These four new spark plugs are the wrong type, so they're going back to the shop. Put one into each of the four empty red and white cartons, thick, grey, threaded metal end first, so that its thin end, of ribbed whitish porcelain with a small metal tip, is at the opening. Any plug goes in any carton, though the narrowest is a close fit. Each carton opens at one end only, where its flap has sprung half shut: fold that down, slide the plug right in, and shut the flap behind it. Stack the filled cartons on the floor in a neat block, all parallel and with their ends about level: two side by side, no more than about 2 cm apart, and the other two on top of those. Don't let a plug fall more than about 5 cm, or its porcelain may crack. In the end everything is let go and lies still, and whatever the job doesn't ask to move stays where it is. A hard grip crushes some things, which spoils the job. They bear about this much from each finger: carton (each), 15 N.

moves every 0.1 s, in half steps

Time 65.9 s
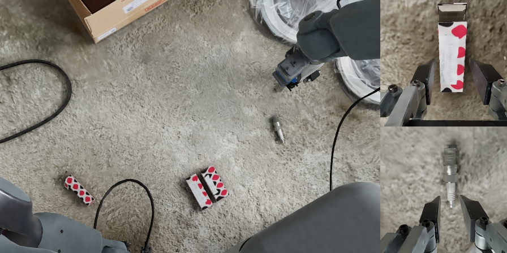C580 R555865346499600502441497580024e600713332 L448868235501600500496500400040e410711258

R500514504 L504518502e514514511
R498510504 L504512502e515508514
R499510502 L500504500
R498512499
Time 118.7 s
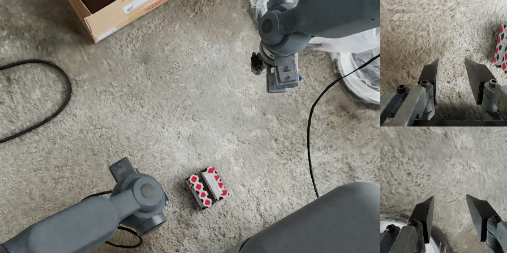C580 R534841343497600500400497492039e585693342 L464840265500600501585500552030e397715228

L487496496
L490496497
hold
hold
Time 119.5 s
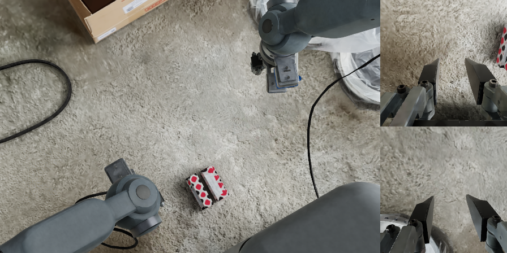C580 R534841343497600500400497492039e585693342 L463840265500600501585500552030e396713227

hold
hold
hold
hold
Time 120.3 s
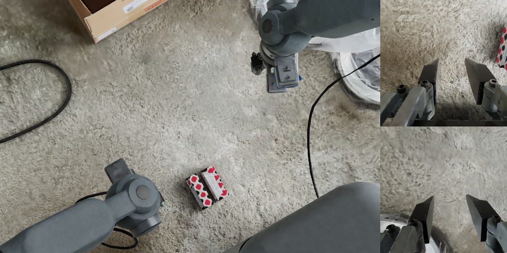C580 R534841343497600500400497492039e585693342 L463840265500600501585500552030e396713227

done
